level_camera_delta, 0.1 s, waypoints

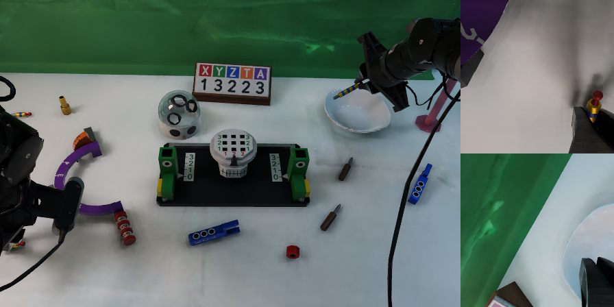R 269 450 592, -10 78 61, 47 58 -67, 6. L -313 516 282, -34 94 -3, 5 -2 -100, 8. Camera 537, 2 75 67, 100 -3 0

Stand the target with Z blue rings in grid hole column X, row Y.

R522516495488510499495 L500481500500500499492
